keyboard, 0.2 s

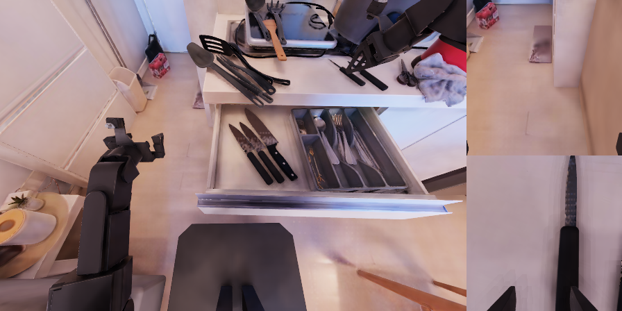R 362 244 442, -17 91 38, 91 0 41, 36. L -279 386 293, -3 37 93, 100 1 2, 99. Base. Camera 282, 1 86 50, 100 -1 0

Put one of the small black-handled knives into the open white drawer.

R> d5 f1 w6
